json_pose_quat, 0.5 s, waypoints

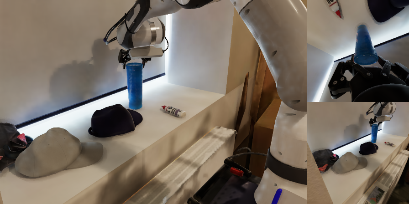R 764 -299 203, 44 -29 -85, 55 84 0, 88. Camera -60 630 497, 57 -74 -35, -80 -60 0
{"arm": {"position": [0.764, -0.299, 0.203], "rotation": [0.264, 0.277, 0.921, -0.077], "gripper": 0.088}}

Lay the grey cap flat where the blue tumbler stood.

{"arm": {"position": [0.733, -0.277, 0.228], "rotation": [0.265, 0.276, 0.921, -0.078]}}
